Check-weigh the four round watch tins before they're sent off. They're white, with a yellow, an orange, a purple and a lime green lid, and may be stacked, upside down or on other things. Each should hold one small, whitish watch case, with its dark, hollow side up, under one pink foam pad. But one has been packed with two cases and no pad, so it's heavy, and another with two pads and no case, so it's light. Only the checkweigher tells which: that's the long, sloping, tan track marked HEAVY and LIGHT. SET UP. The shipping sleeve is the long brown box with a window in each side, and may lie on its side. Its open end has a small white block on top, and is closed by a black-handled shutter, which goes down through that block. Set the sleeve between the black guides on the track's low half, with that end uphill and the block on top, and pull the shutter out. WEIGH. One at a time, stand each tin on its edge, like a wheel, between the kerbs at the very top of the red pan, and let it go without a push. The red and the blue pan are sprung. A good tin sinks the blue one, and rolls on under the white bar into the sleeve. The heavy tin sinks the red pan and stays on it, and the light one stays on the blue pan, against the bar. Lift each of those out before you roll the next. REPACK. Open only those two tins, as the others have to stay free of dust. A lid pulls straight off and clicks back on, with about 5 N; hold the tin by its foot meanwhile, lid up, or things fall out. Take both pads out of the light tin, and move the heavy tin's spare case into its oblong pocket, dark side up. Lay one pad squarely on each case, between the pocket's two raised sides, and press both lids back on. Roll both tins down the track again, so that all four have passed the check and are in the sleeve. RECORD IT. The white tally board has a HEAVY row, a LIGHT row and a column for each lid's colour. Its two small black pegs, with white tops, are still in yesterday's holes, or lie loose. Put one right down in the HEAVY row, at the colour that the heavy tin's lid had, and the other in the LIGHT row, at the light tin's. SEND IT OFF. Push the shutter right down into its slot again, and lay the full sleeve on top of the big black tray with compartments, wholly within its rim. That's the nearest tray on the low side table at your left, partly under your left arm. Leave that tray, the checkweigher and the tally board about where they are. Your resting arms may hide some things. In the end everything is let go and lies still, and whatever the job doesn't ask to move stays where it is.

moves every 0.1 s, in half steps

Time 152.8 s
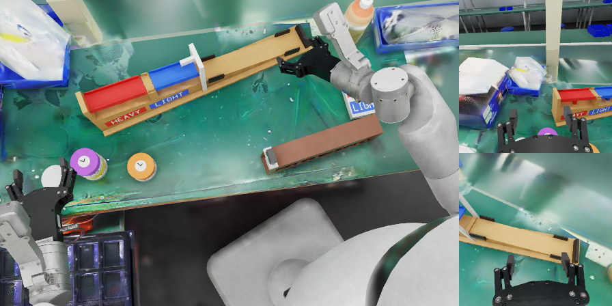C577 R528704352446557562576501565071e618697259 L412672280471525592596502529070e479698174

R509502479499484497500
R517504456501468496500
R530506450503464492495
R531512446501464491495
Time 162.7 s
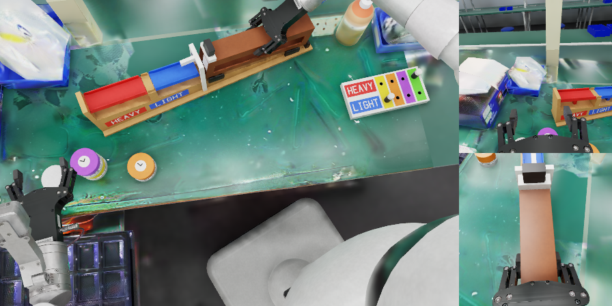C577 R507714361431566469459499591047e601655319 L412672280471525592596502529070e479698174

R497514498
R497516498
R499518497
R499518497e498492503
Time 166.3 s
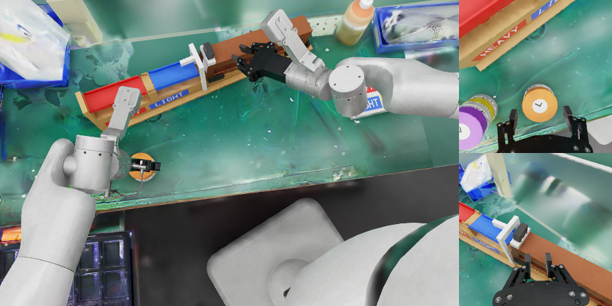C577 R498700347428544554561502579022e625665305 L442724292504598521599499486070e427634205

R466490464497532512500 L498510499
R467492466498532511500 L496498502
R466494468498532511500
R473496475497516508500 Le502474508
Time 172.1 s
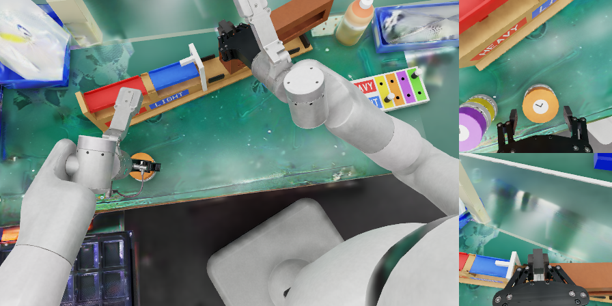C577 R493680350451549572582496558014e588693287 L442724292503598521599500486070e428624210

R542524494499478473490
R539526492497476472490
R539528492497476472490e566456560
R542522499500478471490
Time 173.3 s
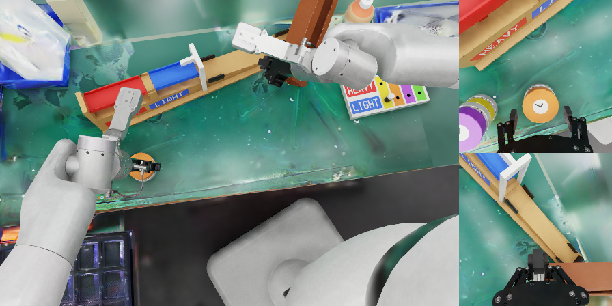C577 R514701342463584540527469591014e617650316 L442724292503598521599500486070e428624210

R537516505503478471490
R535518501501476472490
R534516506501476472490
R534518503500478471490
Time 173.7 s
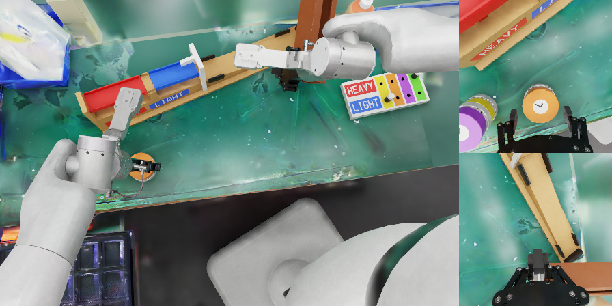C577 R522707340475591532503468595014e616634320 L442724292503598521599500486070e428624210

R531518501500476471490
R527520499499476473490
R528524497499476473490
R529528495500476471490e452432504
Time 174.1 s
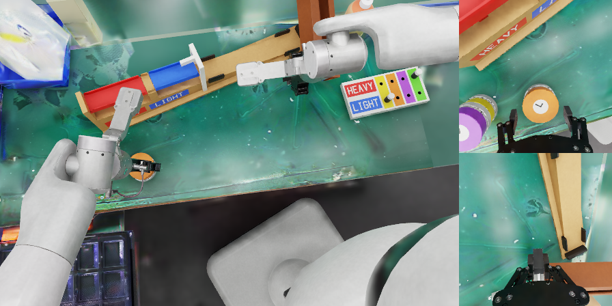C577 R528714339489596527480472594014e610623321 L442724292503598521599500486070e428624210

R529528493498474470490e441426502
R527522499500474471490
R524524499499474473490
R528532494498474470490
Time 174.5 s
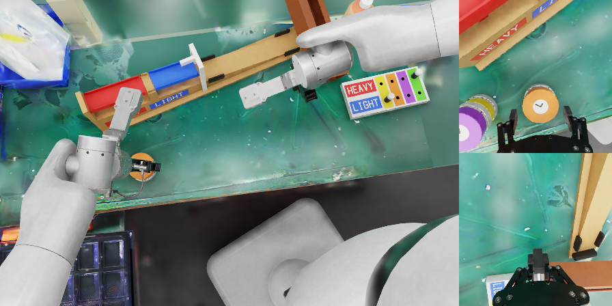C577 R535720337504597523458481589014e598612321 L442724292503598521599500486070e428624210

R527532496498476470490
R523534494498474470490
R522534495499474473490
R512522496499484483490
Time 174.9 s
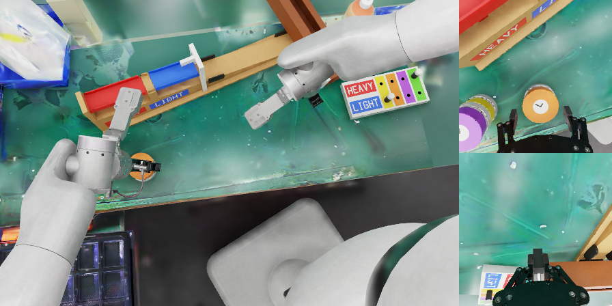C577 R539727336519595524441492581014e586609321 L442724292503598521599500486070e428624210

R508520498498488484490
R508526498498486482490e468520501
R509528494498486484490e473528504
R506526487495490490490
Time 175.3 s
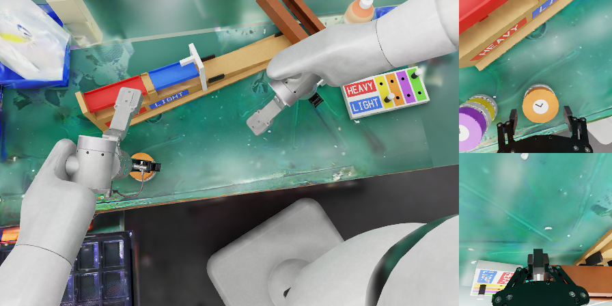C577 R541730337527593526435498576014e580612321 L442724292503598521599500486070e428624210

R503522488496494495490
R499520490
R499522490e509532508
R499516490e513532509
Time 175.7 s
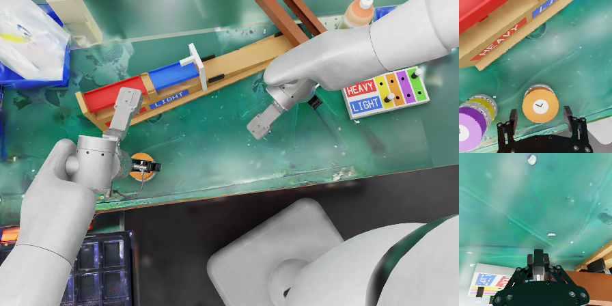C577 R541733336528592526433499574015e579615321 L442724292503598521599500486070e428624210

R502518489
R501518491
R501514491
R501510491
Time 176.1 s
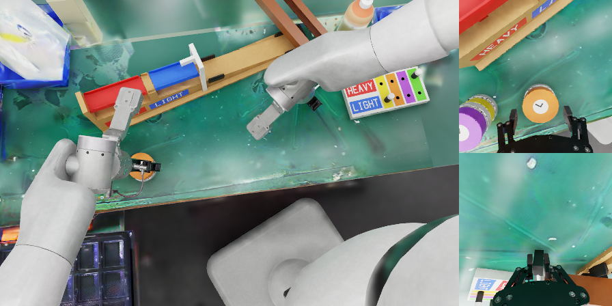C577 R541734336528593526434499575016e580617322 L442724292503598521599500486070e428624210

R501506491
R501506491
R501508491
R501508491
R501506491
R501506491
R501506491497498498519
R501508491497498498519
R502506494498500499516
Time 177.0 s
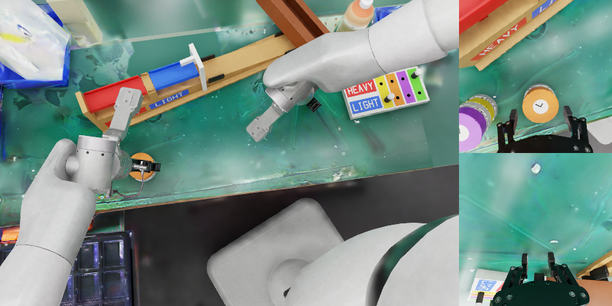C577 R541735336528593525433500574032e579617322 L442724292503598521599500486070e428624210

R502504497
hold
hold
hold
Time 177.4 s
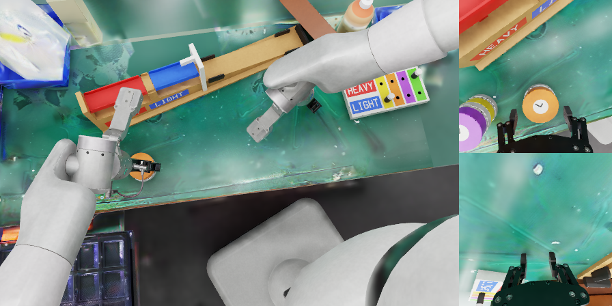C577 R541735335528593525433500574034e579617322 L442724292503598521599500486070e428624210

R500488500
R500476500
R499456502
R501444503
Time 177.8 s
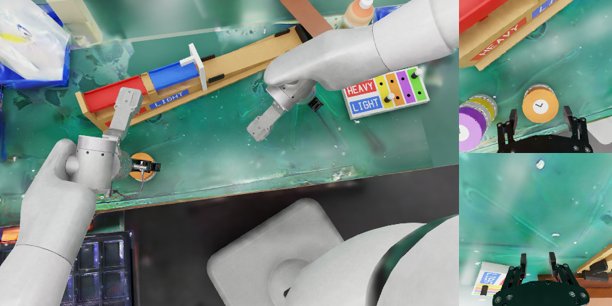C577 R541730334528593524433501574034e581615322 L442724292503598521599500486070e428624210

R499448509502514508500e542486501
R497458512505528515500e558506507
R498468513503536517500
R497472515502534516500
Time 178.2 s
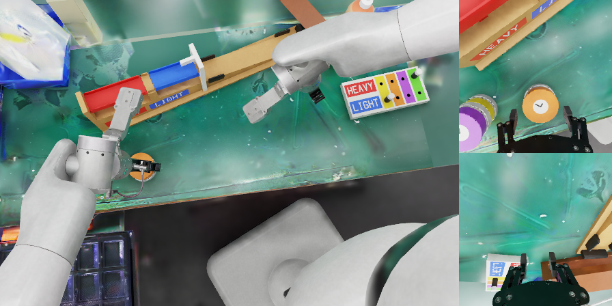C577 R541722337524595521449494586034e590614322 L442724292503598521599500486070e428624210

R496474524502534518500
R497476527502536518500
R499480528502536516500
R497482529502534516500
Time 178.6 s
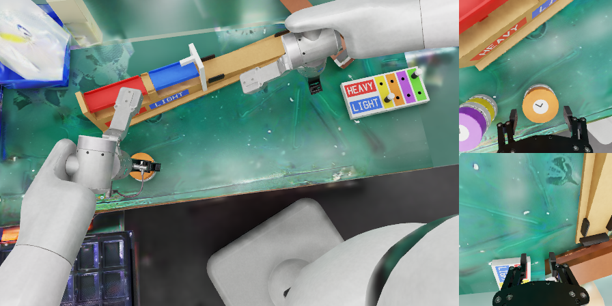C577 R540717341517597516473489596034e597615322 L442724292503598521599500486070e428624210

R495476537506534516500
R496476538506534516500e510474492
R495476540506534516500
R495476540506534516500
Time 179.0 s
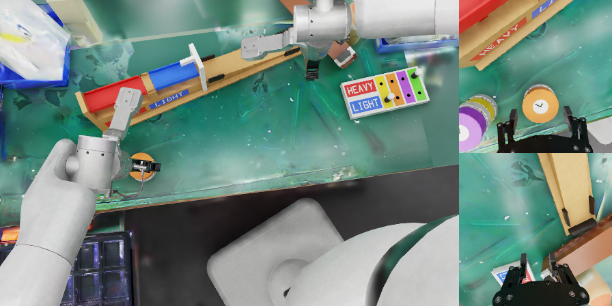C577 R538713348510598516499484599034e600611321 L442724292503598521599500486070e428624210

R496482536505534515500e518498498
R499486535503534514500e514496497
R495482540505534515500
R495482540505536518500
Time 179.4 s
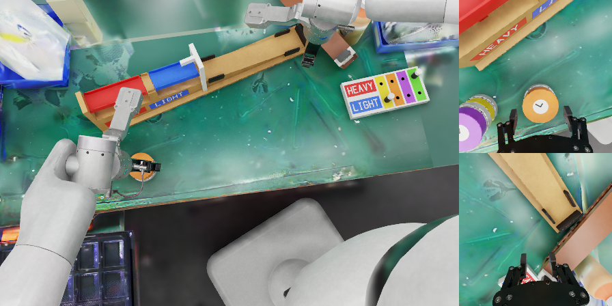C577 R537710354503599517525483595034e603611321 L442724292503598521599500486070e428624210

R495486537503534517500
R498490537503534517500e503482495
R495490537503534517500e501480496
R496486543506534513500
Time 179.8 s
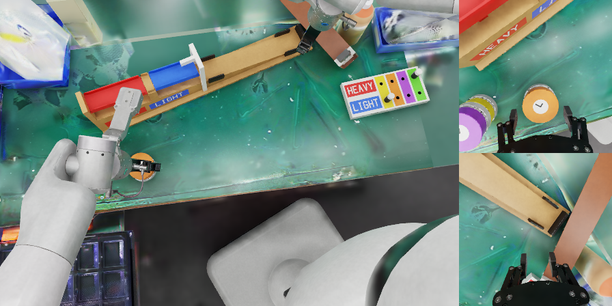C577 R536708361496598518550486585034e605610320 L442724292503598521599500486070e428624210

R497490527505520508500
R500498522503516507500
R496502521503520509500
R498504525503522509500
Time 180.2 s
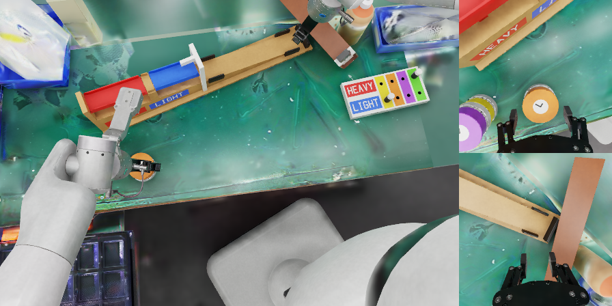C577 R535708365492597521563488577034e606610320 L442724292503598521599500486070e428624210

R501504513501512506500e509518504
R503508509501510503500e512522503
R501514506501514506500
R500516507500516507500
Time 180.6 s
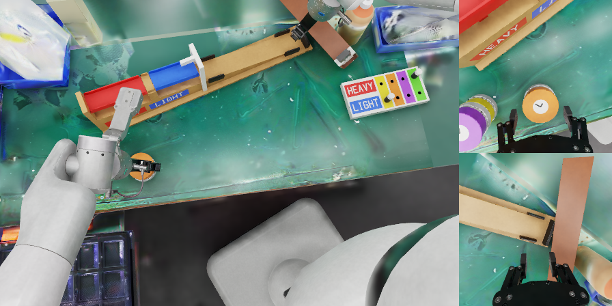C577 R535709367490597523570490571034e607613321 L442724292503598521599500486070e428624210

R500514507500514507500
R502512508501512506500
R502506504501506503500e509516501
Re507514500
